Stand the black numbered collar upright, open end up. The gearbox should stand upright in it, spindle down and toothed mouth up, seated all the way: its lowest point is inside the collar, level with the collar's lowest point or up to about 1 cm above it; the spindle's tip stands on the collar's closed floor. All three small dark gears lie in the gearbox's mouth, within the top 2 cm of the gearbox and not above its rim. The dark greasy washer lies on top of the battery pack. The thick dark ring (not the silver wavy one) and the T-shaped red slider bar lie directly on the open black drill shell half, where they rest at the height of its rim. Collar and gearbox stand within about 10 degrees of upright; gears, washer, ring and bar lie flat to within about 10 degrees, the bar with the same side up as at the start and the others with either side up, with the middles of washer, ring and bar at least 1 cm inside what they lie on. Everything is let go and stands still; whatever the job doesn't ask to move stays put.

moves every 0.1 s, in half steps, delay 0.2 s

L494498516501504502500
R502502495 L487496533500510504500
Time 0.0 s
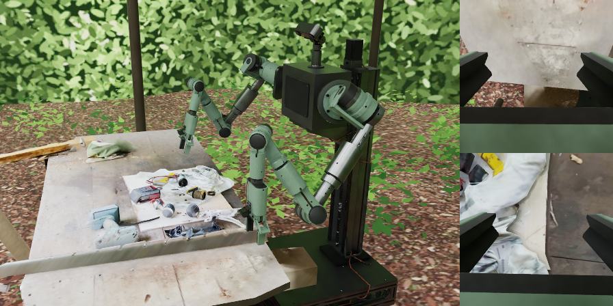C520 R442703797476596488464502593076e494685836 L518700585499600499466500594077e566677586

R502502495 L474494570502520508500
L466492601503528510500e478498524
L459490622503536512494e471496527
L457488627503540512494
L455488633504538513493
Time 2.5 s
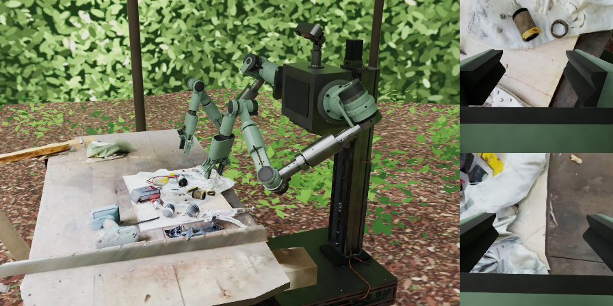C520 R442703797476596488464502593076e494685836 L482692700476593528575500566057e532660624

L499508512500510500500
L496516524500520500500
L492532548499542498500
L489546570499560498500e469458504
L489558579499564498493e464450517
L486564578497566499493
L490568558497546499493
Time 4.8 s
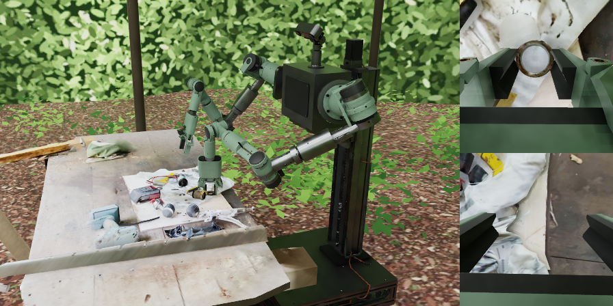C520 R442703797476596488464502593076e494685836 L478722722499594535600501502031e525650631

L500500500500500500490
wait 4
L500488500
L500478500
L499454498
L497434495
L491436471e476456465
L487444449e479460448
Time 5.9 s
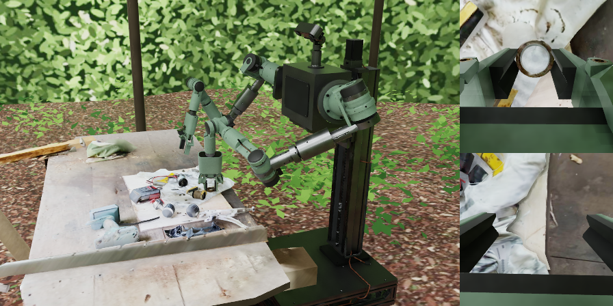C520 R442703797476596488464502593076e494685836 L479715722499594535600500502031e524647629

L479466415500496500490
L475486392500494500490
L472496378498494501490
L475500374500494500490
L474502373
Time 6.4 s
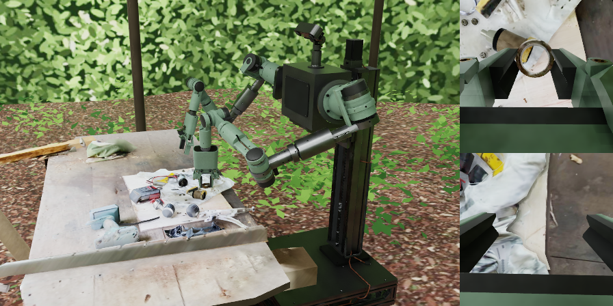C520 R442703797476596488464502593076e494685836 L474705703498594535600501504031e522641614

L473502373499494498490
L473502373499492498490
L475502374500494500490e530506437
L475502374500494500490e530506443
L475502374500494500490
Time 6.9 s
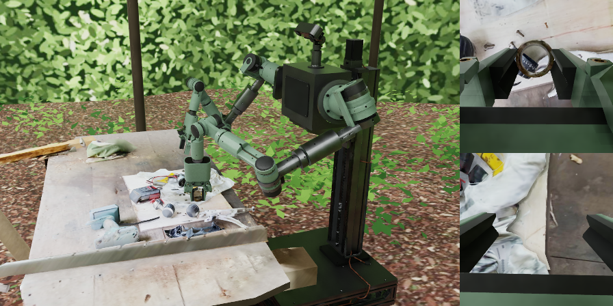C520 R442703797476596488464502593076e494685836 L467705670496594535600501508031e528641593

L474502373500494500490
L474502373500494500490
L475504379500494500490
L475506383499494498490
L481516409
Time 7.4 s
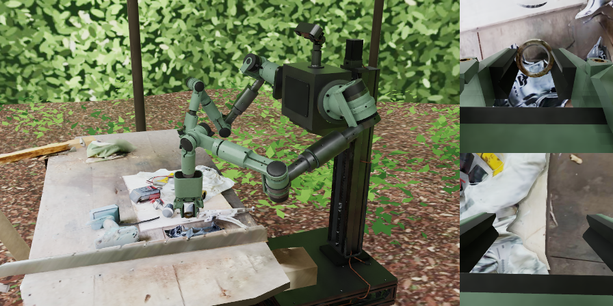C520 R442703797476596488464502593076e494685836 L460706637495594534599501513031e534639580

L486524434500496500490e508508494
L493526463e507516501
L498526487
L499514498
hold
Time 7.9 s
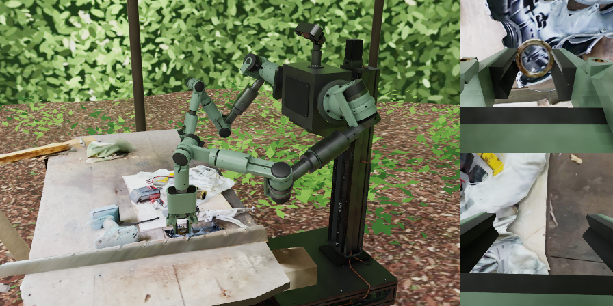C520 R442703797476596488464502593076e494685836 L456711618494594534599500516031e536639576

hold
hold
L499510498
L499518498
L500522500
L502524499
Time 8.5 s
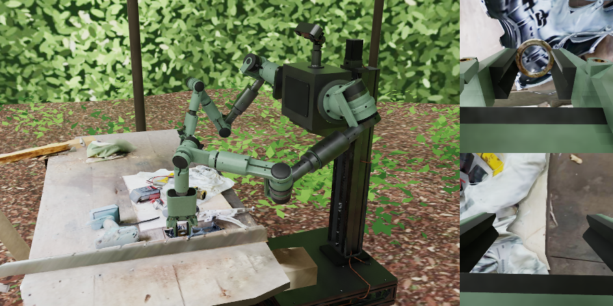C520 R442703797476596488464502593076e494685836 L456713619494594534599500516031e537640576

L502518499
L500510500
L500504500500500500514
L500502500500500500514
L500500500500500500512
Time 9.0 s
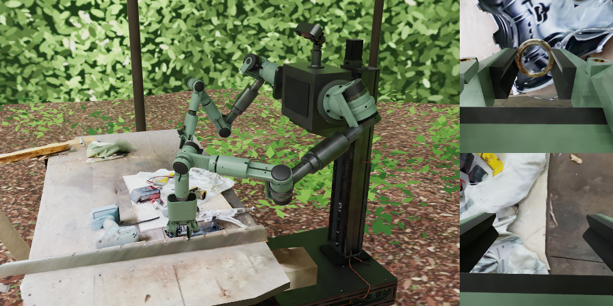C520 R442703797476596488464502593076e494685836 L456717619494594535599500516032e537641577

hold
hold
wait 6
R499498485500496500500 L500488500
R499494470499492503500 L500476500
R497488435497484504495 L512456497501492502500
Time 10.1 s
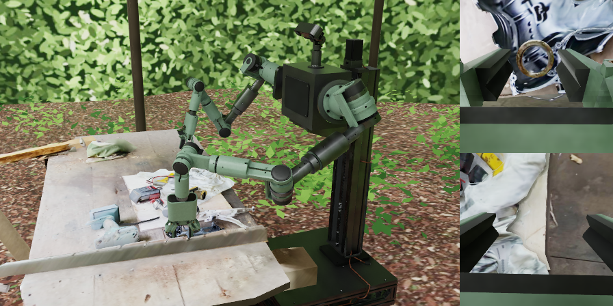C520 R443703796476596489464502593076e493684835 L457717619494594535599500516044e538641576

R500484407497478504495 L522442494501486502500
R497480384496472506490e463484442 L550444485498468501507
R497476373496470506494e462480439 L576452479500452500507
R496476371496470506492 L603466470501440502513
R497476368497468508495 L619476465498428501509
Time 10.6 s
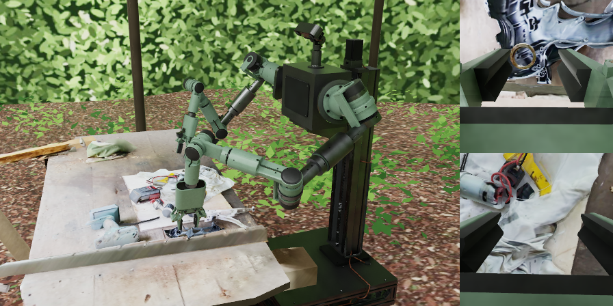C520 R442700775475595482447502585068e488683825 L464704618487594533594501534047e546641568

R499476368497468508492 L625482464498426501513e623536447
R497476368496470506495 L624480467500428500509e611536464
R498478381496472506493 L614482470500434500512
R499478392496474506500 L602484473498442501508
R499486423497482504500 L571488481498460501507
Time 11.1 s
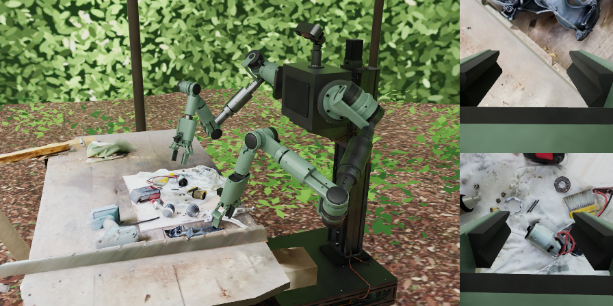C520 R441694741476593473425501567057e481677806 L494697610470593519552500585063e574649553

R499490452498490501500 L545494487500476500500
R500496478 L520498495500488500500e511522510
R499498494 L506500499
hold
Le503490492
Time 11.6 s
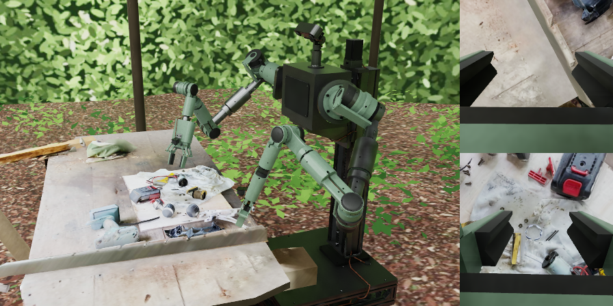C520 R441692727478592468418500558053e479673797 L508695606466594509527501596070e584653552

Le503484488
Le505482487
Le503484488
R497504493500488500500
R493508486500478500500
R485514469498458501493
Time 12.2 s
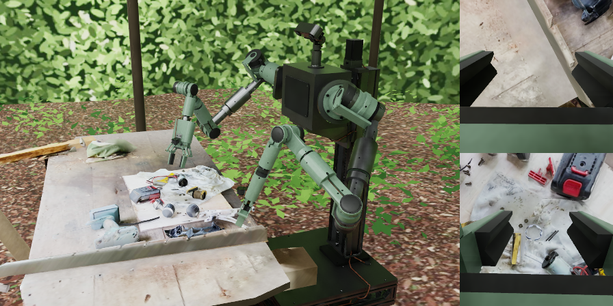C520 R441692726479592468417500556053e478673798 L507694607466594509527501596070e584655553

R479520457496440500493
R475524448496430500490
R473524444497424499500
R472524442496422497492
R470522441495422498494
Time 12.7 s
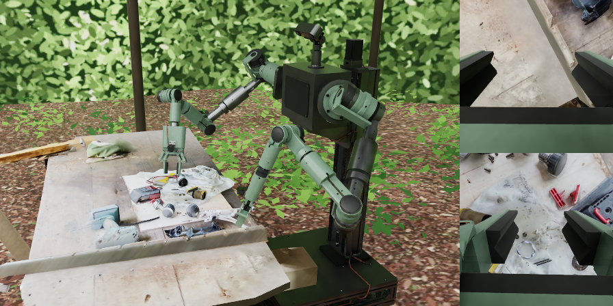C520 R437698716498592460400501507043e472667798 L508694607466594509527501596070e584656554

R471528445496428500492
R475532448497434499500
R484542461499452498495
R490550474499472498500
R495546489500486500500
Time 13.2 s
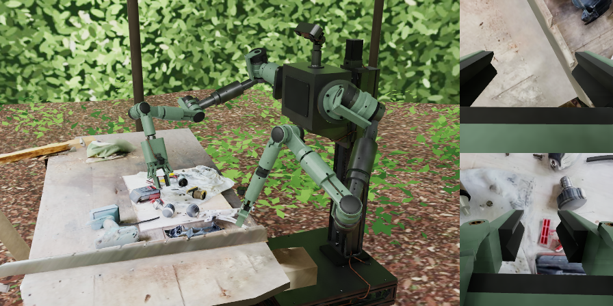C520 R429706702525590465419500442032e461648786 L507694607466594509527501596070e584656554

R502536495
R501518497
R500504500
hold
hold
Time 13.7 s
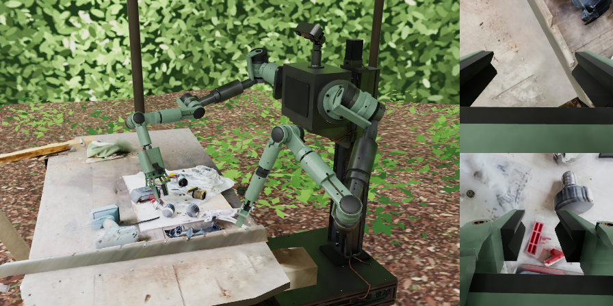C520 R428715700529590467425500434030e462642778 L508694607466594509527501596070e584656554

R500510500
R502520499
R502528499499500498500
R502532499
R502522499
R501512497
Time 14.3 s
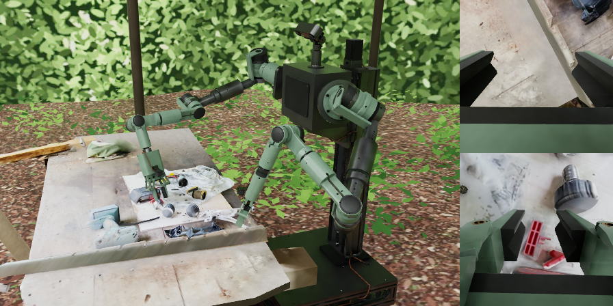C520 R428719700529590467425500434030e462643778 L508694607466594509527501596070e584656554

R500506500498500501478
R500502500498500501478
R500500500500500500486
R500500500500500500492
R500500500500500500492
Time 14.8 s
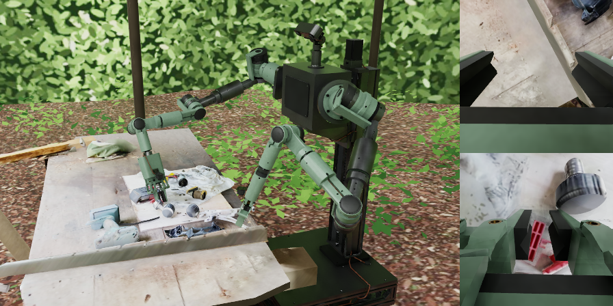C520 R428721699529590466425499434017e463643778 L508694607466594509527501596070e584656554

R500500500500500500492
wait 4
R500486500
R500474500
R502450499500502500490
R506430499
R530422497496516497490
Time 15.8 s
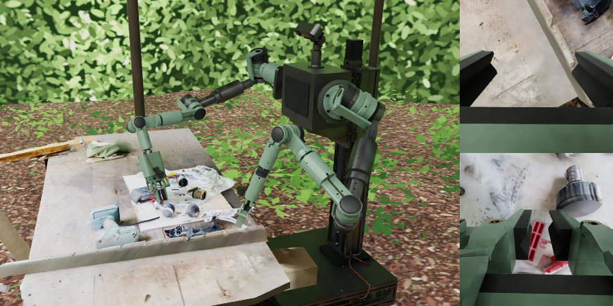C520 R429718699529590466425500434017e463645779 L508694607466594509527501596070e584656554

R550420494494528496490
R581432492491540495490
R601440489488550494490e586608517
R604450490488548494490e596596501
R594454488488546494490
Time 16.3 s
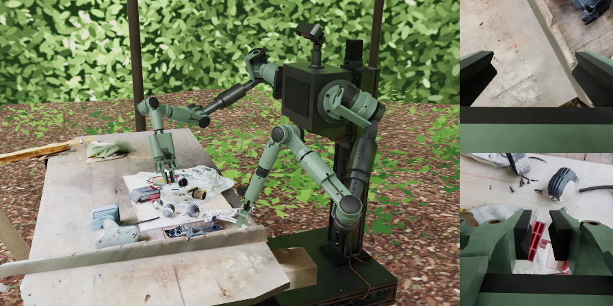C520 R441696697521587455410499457017e469657784 L508694607466594509527501596070e584656554

R567470492492532497490
R542482495495518498490
R519492498497508499490
R506498499
hold
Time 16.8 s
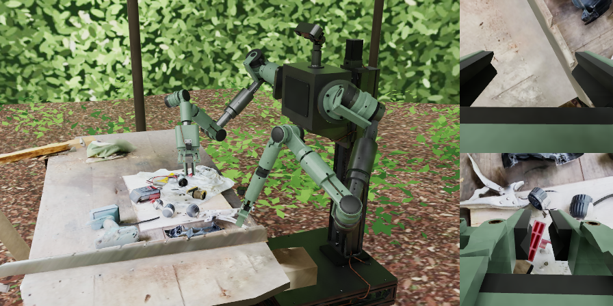C520 R459687694508582444401500486017e486672783 L508694607466594509527501596070e584656554

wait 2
R496504482500504500490
R493508461498506501490
R488514424496512500490
R485520394493516499490
R482520380491516500490
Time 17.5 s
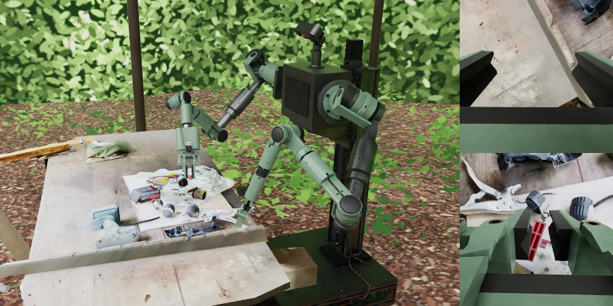C520 R458690689506582443400501491017e488672781 L508694607466594509527501596070e584656554

R481520378492518502490e506476457
R483520377494518501490e501470455
R481520378494516501490
R481520378492516502490
R483520382492516502490
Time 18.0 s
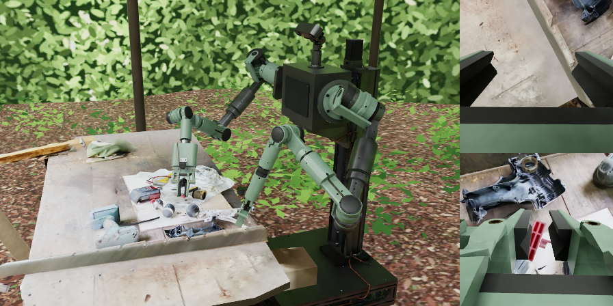C520 R453696658496578437400501507017e492667769 L508694607466594509527501596070e584656554

R487530404494512501490
R491538427496508500490e493460468
R494548450e490468478
R492548466
R497540479
